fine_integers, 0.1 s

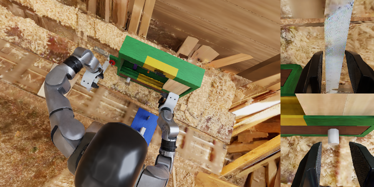R 344 -123 64, 73 7 -67, 11 -99 1, 35. L 280 234 45, 8 -7 -99, -1 100 -7, 28. Camera 71 32 857, 28 -3 -96, 46 -87 16
34433,-12295,6405,-28397,-1727,-12532,3471,27953,23379,4497,-262,30627,-1028,2798

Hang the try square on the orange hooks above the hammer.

32510,-12862,7768,-28161,-2857,-12080,3486,25625,21903,4439,-2244,30553,-840,0
